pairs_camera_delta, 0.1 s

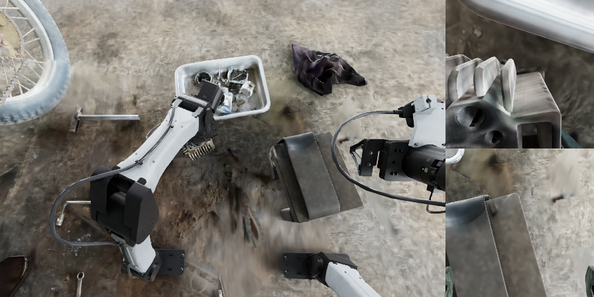R 318 4 405, 4 -20 98, 100 0 -4, 98. L -69 -43 695, -4 17 98, 89 -44 11, 39. Camera 726, -5 -30 -95

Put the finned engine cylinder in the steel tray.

R: position x=+0 y=+0 z=+0 rotation rx=+0.1 ry=+0.0 rz=+0.0 grip=+1 | L: position x=+0 y=+0 z=-3 rotation rx=+0.6 ry=+0.2 rz=+0.0 grip=-39
